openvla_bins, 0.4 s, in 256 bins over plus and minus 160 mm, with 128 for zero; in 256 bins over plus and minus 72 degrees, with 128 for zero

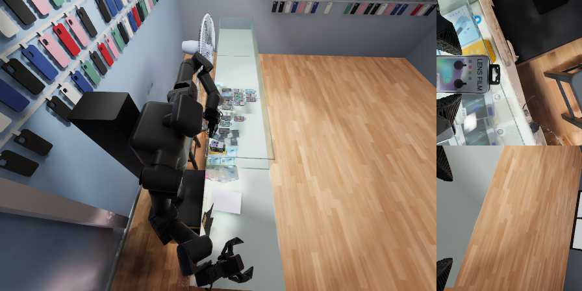R 146 496 737, 76 10 64, 33 79 -52, 95. L -35 -83 1277, 0 52 85, 42 -77 47, 54. Camera 1208, 0 -53 -85

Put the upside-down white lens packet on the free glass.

128 128 128 128 128 128 255 128 128 128 128 128 128 135
